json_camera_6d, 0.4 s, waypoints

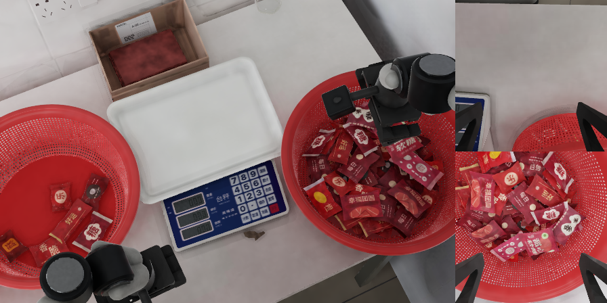R 257 -56 1093, -1 41 91, -22 -89 40, 89. L -140 225 1052, -2 41 91, -90 39 -20, 89. Camera 1181, 0 -41 -91
{"right": {"position": [0.257, -0.056, 1.093], "rotation": [-0.975, 0.201, -0.097, -0.223, -0.889, 0.400], "gripper": 0.089}, "left": {"position": [-0.140, 0.225, 1.052], "rotation": [0.439, 0.825, -0.356, -0.898, 0.393, -0.196], "gripper": 0.089}}

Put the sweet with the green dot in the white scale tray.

{"right": {"position": [0.259, -0.047, 1.143], "rotation": [-0.965, -0.235, -0.112, 0.163, -0.881, 0.445], "gripper": 0.089}, "left": {"position": [-0.140, 0.225, 1.052], "rotation": [0.439, 0.825, -0.356, -0.898, 0.393, -0.196], "gripper": 0.089}}
